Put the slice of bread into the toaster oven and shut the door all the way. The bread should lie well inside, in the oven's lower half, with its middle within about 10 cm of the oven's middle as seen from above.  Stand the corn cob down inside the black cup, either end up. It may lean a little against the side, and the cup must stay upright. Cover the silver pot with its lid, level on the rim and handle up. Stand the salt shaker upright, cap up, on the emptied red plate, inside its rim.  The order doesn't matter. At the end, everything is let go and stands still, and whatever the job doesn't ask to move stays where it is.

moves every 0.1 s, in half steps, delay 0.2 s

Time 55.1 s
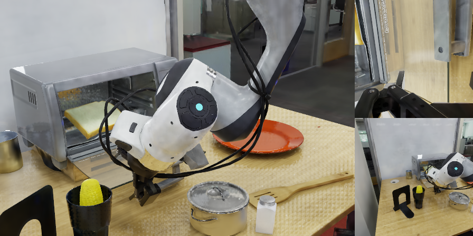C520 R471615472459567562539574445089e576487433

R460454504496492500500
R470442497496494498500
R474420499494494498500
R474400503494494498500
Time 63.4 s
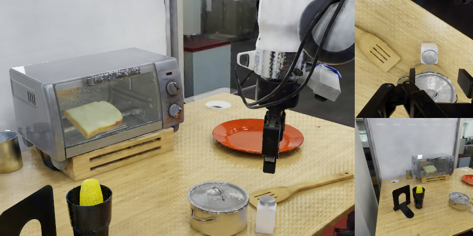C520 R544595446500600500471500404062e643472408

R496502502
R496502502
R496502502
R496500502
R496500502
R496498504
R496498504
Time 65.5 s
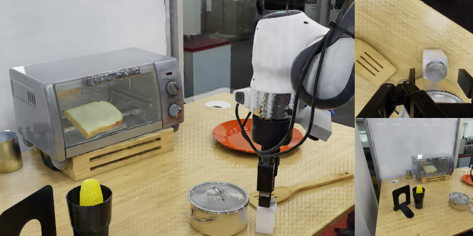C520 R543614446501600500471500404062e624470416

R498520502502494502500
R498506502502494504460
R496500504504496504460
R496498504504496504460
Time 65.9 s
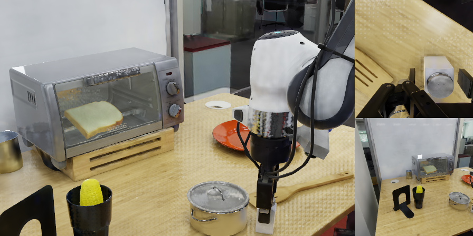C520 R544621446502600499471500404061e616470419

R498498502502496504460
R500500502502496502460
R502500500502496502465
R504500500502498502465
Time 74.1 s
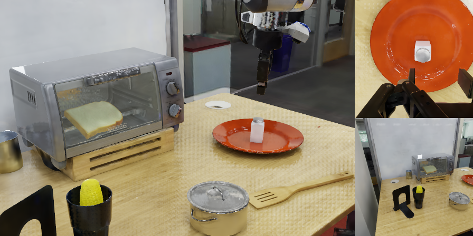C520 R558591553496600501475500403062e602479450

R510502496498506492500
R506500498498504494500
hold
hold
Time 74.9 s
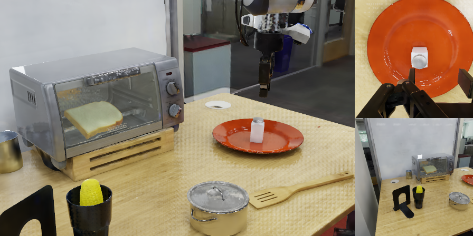C520 R560592551500600500473500404062e602479449

R498500504
R498502504
R498504502
R500504502
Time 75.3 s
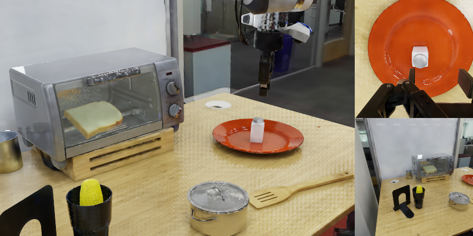C520 R559592552500600500473500404062e602479449

hold
hold
hold
hold
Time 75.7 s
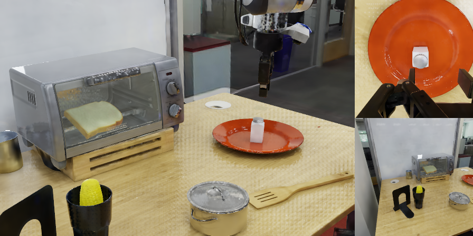C520 R559592552500600500473500404062e602479450

hold
hold
hold
hold
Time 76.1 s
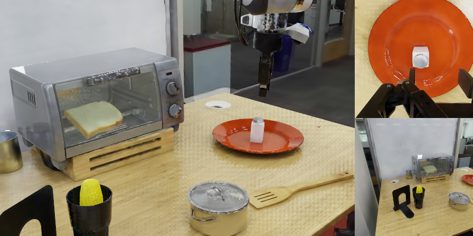C520 R559592552500600500473500404062e601479450

hold
hold
hold
hold
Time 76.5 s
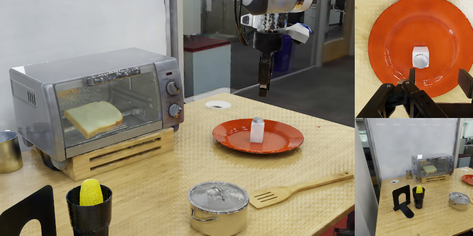C520 R559592552500600500473500404062e601479450

hold
hold
hold
hold
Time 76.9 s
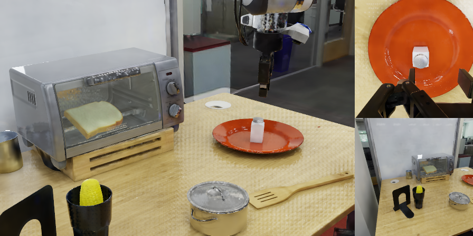C520 R559592552500600500473500404062e601479450

done
